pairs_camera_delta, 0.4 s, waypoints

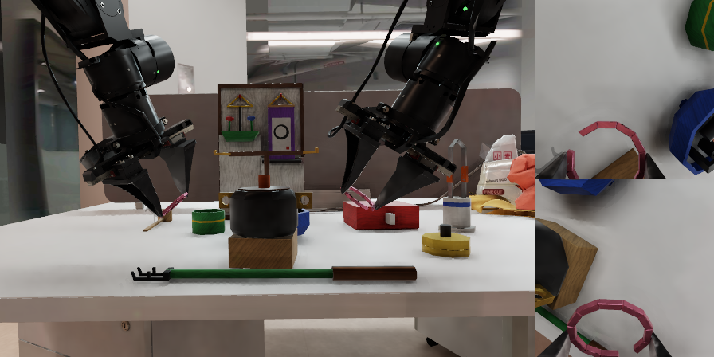R 120 16 417, -49 84 25, 87 43 24, 48. L -135 26 459, 28 88 39, 49 -48 73, 48. Camera 118, -2 -100 -3

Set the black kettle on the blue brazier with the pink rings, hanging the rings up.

R: position x=-22 y=-23 z=+1 rotation rx=+12.7 ry=-9.2 rz=+13.3 grip=-44 | L: position x=+26 y=-26 z=-8 rotation rx=+5.1 ry=+7.5 rz=-17.9 grip=-45
